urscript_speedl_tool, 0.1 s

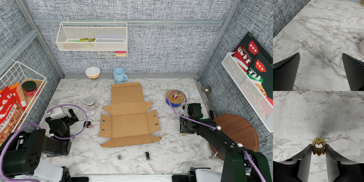R 292 757 345, 3 88 47, 100 0 -6, 27. L -422 714 415, -42 14 90, 90 -4 43, 85. Camera 806, 1 76 65, 100 -1 0

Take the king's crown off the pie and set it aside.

speedl(in_tool([-0.013, -0.001, 0.019, 0.00, 0.00, 0.00]), a=5) # right
rq_move(255) # right
speedl(in_tool([0.000, 0.000, 0.000, 0.00, 0.00, 0.00]), a=5) # left
rq_move(0) # left
